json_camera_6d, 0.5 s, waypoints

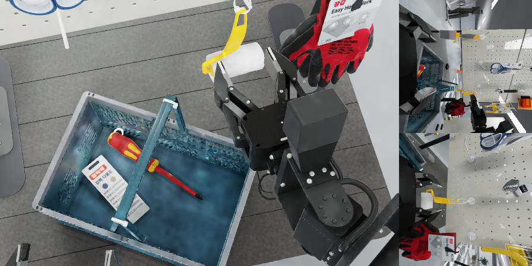R 56 -78 584, -32 -82 47, 95 -30 13, 55. L -171 135 636, 6 -97 23, 100 6 -1, 107. Camera 858, 0 -32 -95
{"right": {"position": [0.056, -0.078, 0.584], "rotation": [-0.034, -0.491, -0.870, 0.945, -0.299, 0.131], "gripper": 0.055}, "left": {"position": [-0.171, 0.135, 0.636], "rotation": [0.001, -0.226, -0.974, 0.998, 0.058, -0.013], "gripper": 0.107}}

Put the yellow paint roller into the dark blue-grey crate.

{"right": {"position": [0.049, -0.087, 0.581], "rotation": [-0.025, -0.510, -0.860, 0.948, -0.286, 0.142], "gripper": 0.054}, "left": {"position": [-0.171, 0.135, 0.636], "rotation": [0.001, -0.226, -0.974, 0.998, 0.058, -0.013], "gripper": 0.107}}
